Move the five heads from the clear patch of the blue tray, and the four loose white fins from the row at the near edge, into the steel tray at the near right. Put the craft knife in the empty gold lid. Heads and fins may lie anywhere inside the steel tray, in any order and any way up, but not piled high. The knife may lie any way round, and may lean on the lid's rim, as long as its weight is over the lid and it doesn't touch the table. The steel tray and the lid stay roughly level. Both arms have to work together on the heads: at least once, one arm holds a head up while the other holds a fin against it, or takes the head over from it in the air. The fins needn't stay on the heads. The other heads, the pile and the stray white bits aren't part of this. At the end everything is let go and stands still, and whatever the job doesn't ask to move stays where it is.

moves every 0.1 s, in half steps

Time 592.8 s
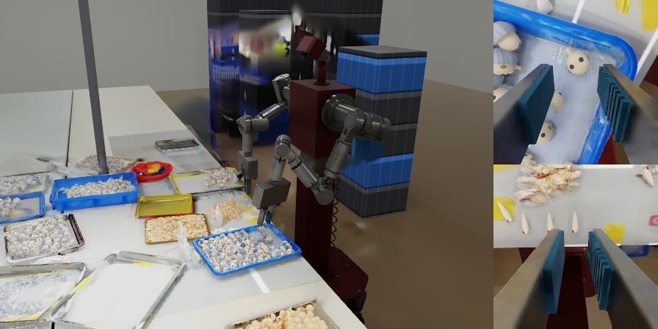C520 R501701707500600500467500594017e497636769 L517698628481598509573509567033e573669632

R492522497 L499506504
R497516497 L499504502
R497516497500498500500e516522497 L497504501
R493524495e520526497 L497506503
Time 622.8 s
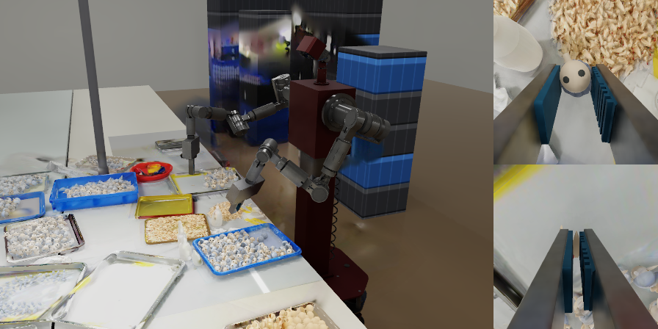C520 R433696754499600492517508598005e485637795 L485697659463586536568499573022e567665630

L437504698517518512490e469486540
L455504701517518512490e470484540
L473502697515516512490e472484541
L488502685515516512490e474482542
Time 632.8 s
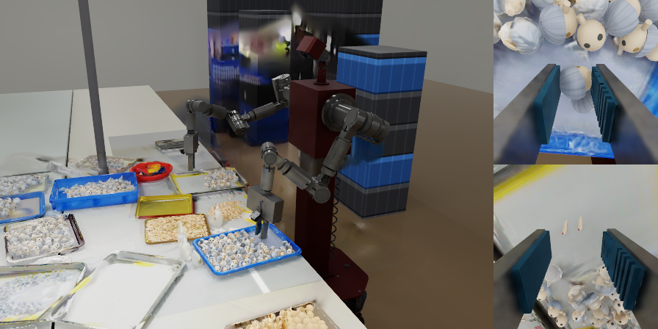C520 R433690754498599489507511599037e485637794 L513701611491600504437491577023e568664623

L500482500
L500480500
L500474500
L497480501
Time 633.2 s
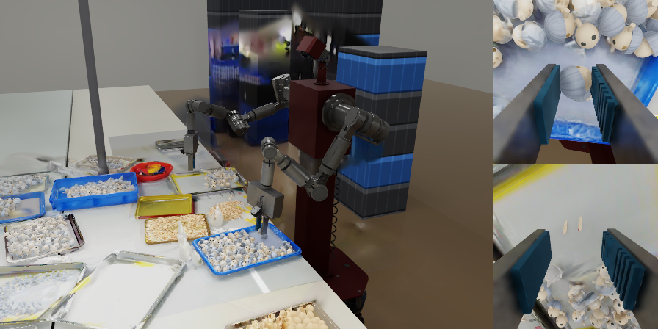C520 R433690754498599489507511599037e485637794 L513697611491600504437491577023e566662623

L499494502
L500500500
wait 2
L495500507501504503490e499500502
L482502525508516507490e501502504
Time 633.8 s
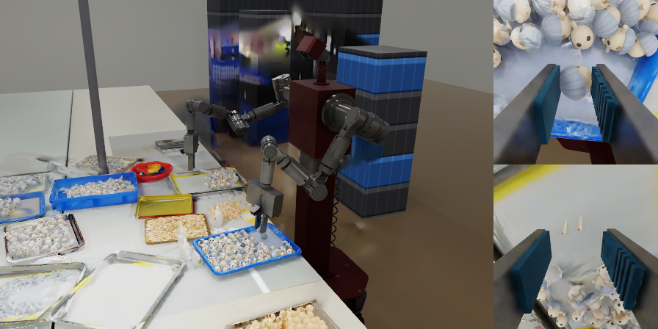C520 R433690754498599489507511599037e485637794 L512696612489599506439489579023e565662623

L466502554515530516490e502504507
L450496580523544525490e505506510
L441486604527554531490e504506512
L439472622532558541490e505508515
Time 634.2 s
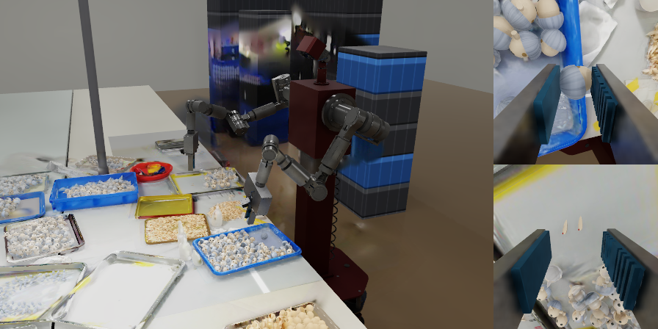C520 R433690754498599489507511599037e485637794 L503694627478594525467469589023e565662625

L440454636535560549490e509510516
L444434642536558553490e507510517
L454414639536554560490e507510517
L466398630537548562490e508510518
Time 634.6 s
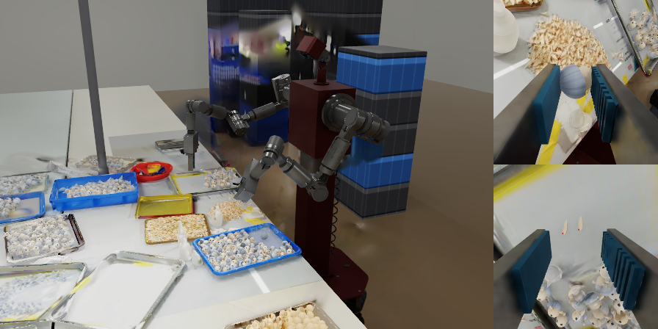C520 R433690754498599489507511599037e485637794 L490678660462567564532444577023e567665629

L476388615538540560490e508508518
L485384595535530557490e507508515
L495388573530522551490e508508513
L500404553527516542490e506506513
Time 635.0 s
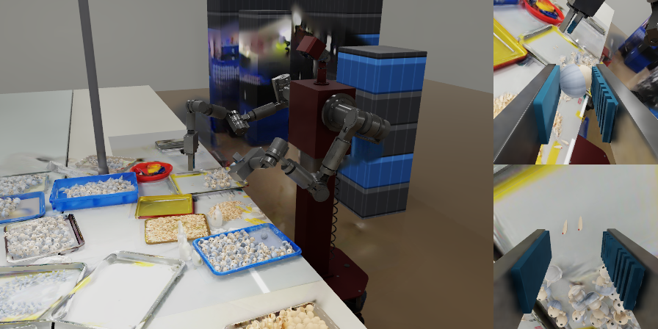C520 R433690754498599489507511599037e485637794 L487657678458535584566448555023e569666632

L500428534521510531490e503504510
L500456517512506519490e502502505
L502484505504502506490e500500500
hold
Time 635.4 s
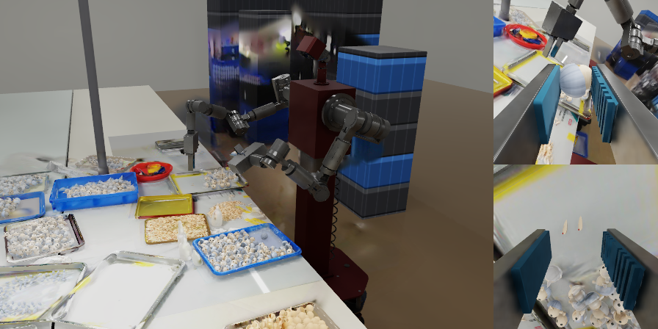C520 R433690754498599489507511599037e485637794 L488647682458520589576454546023e569667633

hold
hold
hold
R510504484495496496500e503504497
R540514442481492487500e510516491
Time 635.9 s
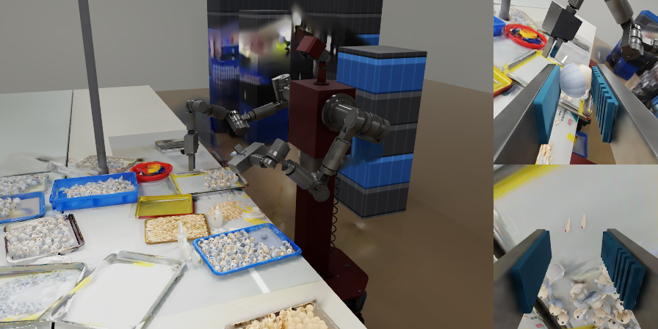C520 R435690751500599486505514599037e486638793 L488647682458520589576454546023e569667633

R580520391460486475500e520530486
R616512350442482466500e528544480
R642488326428482457500e539552476
R653452319418484451500e547554470
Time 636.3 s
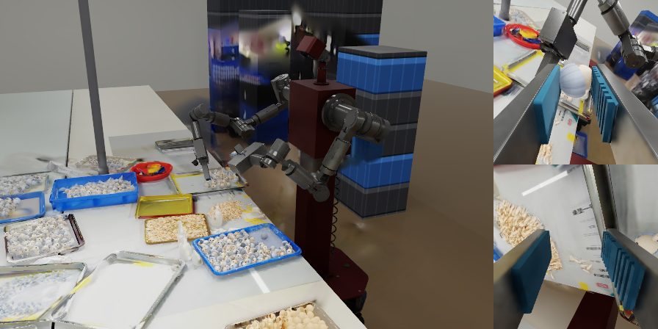C520 R460689719529579446503556583037e492646789 L488647682458520589576454546023e569667633

R647414330413490447500e554556468
R626382358411496446500e558554470
R592364393415504448500e561550471
R557366429425508449500e559544472
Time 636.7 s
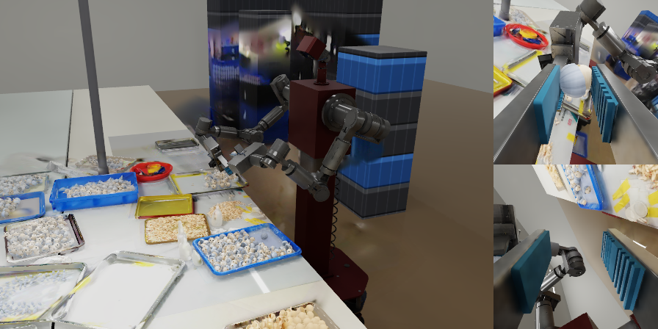C520 R482668693548524416527587540037e502656783 L488647682458520589576454546023e569667633

R527384461437510456500e551532478
R507412481455512467500e542526485
R500448494473508480500e529516491
R501480498490502492500e510506495
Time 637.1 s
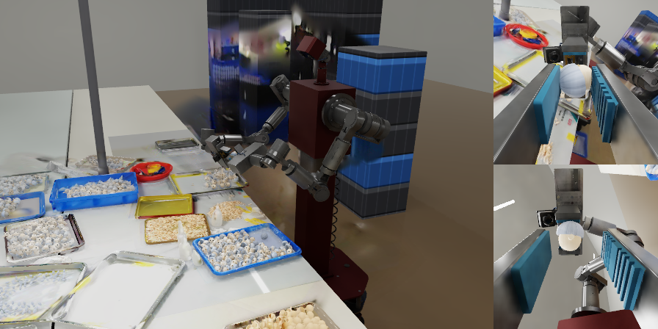C520 R485649687543482411550586506037e511661780 L488647682458520589576454546023e569667633

hold
hold
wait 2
R502498494 L497502509
R507498488 L494506517
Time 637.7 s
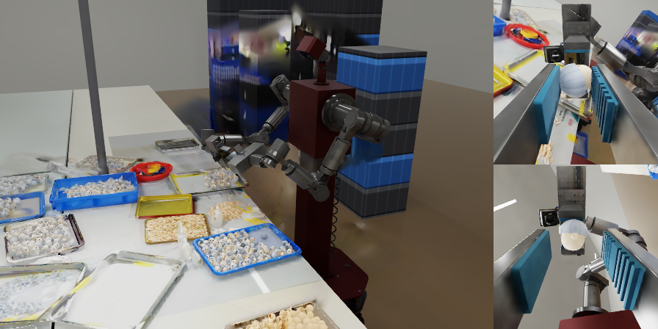C520 R485648687542481411550586506037e511661780 L487647683458520588576454547023e569667633

R506498489 L496506511
R505498491 L497506509e511504476
R504498489e497502509 L495506513e510504472
R504498489e495502513 L495508513
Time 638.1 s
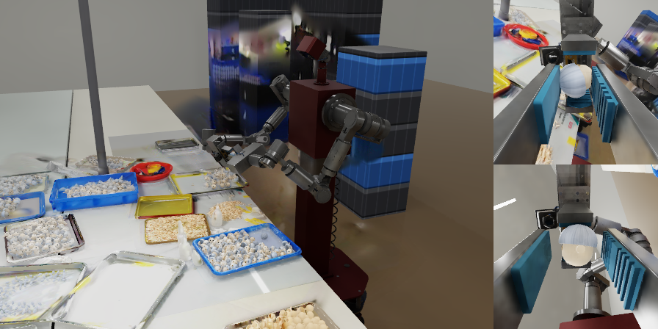C520 R487647684543481412550586506037e511661779 L486648686458520588576454547023e571667631

R502500494500500500479 L497504508
R501500498500500500478
R500500500500502500492
R499500502500502500492
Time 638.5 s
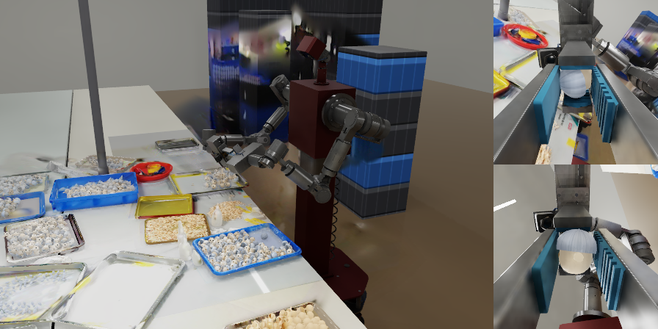C520 R487647684542481411551586506024e511661780 L486648686458520588576454546023e571667631

R500500500500500500492
L501500498500500500514
L501500498500500500511
L501494496e504498476
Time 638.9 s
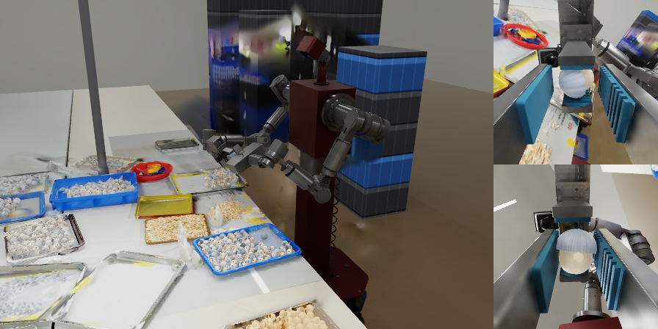C520 R487648684542481411551586506024e511661780 L486648686458520588576454546034e571667631

L501490496e504498472
Re492500516 L501492496
Re489500517 L503490497
L501492496
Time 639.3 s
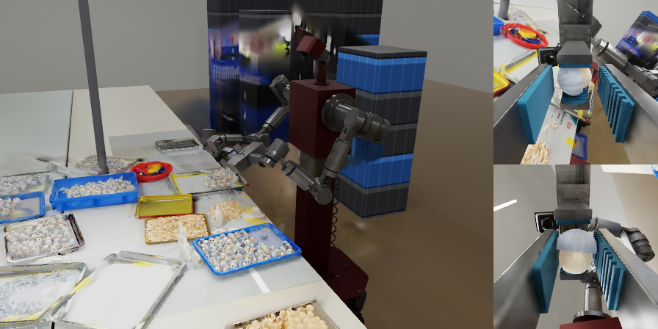C520 R487647683542481411551586506024e510661782 L487647686458520588575454546033e571667627

L501494498
L501494496
L501494496e502498484
L501494498e502498484
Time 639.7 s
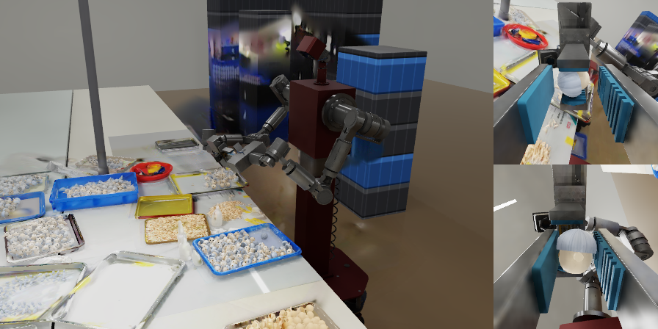C520 R487647684542481411550586506024e510661782 L487646685458520588575453546033e571667626

Re491500514 L503496499
Re490500516 L501496498
L501494498
L501494498
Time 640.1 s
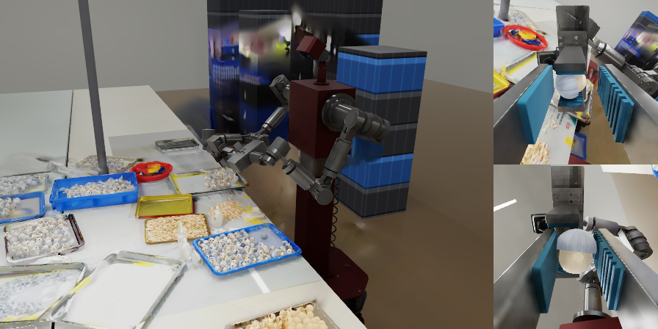C520 R487647684542481411550586506024e509661784 L487645685458520588575454546033e571666625

L501496498
L501496496
L501494496
L503496499
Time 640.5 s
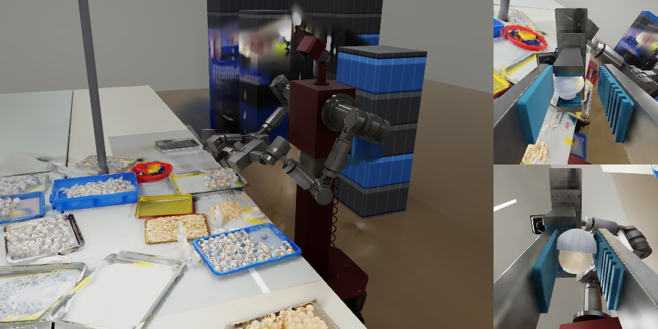C520 R487647684542481411550586506024e509661784 L487644684458520589576454546033e571666624

Re491498512 L503496499
Re491498514 L501496498
hold
hold
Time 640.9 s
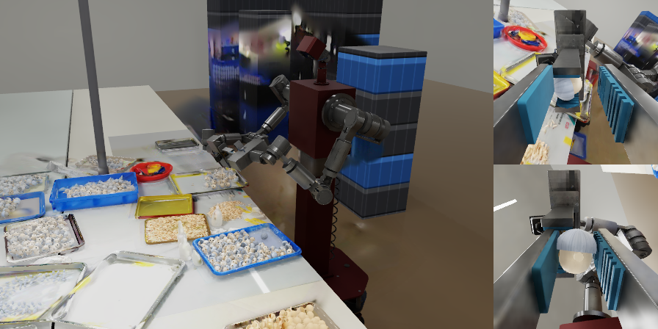C520 R487647684542481411550586506024e508661786 L487644684458520589576454546033e571666624

hold
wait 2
R502506501501498503490e498498499
R507522498509496505490e494494498
R512542496521494512490e490490498
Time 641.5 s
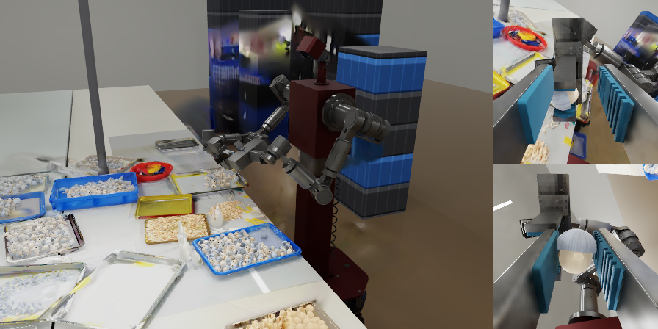C520 R488651683544486411548587511024e507661786 L487644684458520589576454546033e571666624

R514564497531490520490e484484496
R508584503538488524490e477478492
R497598514547490528490e476474491
R482606527554492532490e475472493
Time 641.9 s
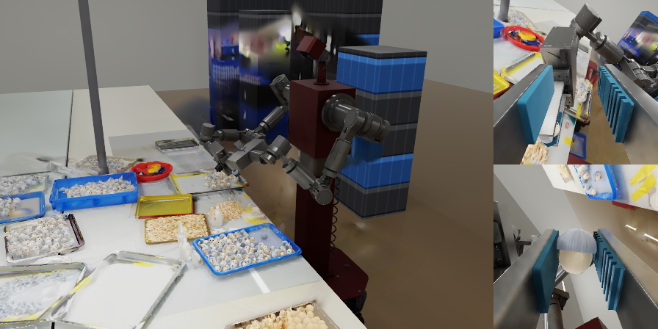C520 R490667684550517415533587537024e503657785 L487644684458520589576454546033e571666624

R463610544557494536490e471468492
R440606561561498537490e472464490
R417592576562502540490e472462490
R400574589563506542490e474460490
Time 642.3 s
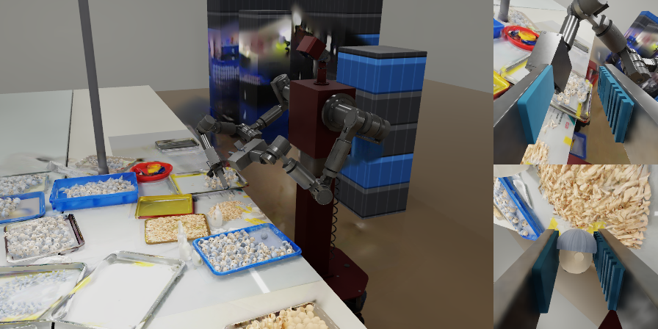C520 R475691699538569439508564577024e497649783 L487644684458520589576454546033e571666624

R388554598562512541490e476462491
R380530603558516540490e477464492
R382506602551518540490e479466494
R389486596544520537490e482470496
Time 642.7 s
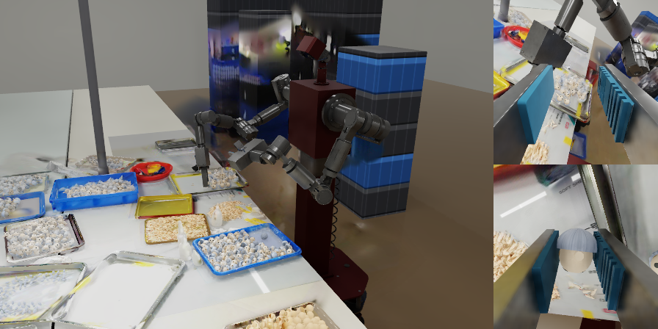C520 R454698718512594467505533594024e493643781 L487644684458520589576454546033e571666624

R403474586537518533490e487472495
R421468571530516528490e489476496
R442472554522514521490e492482497
R468482531513508511490e494490498
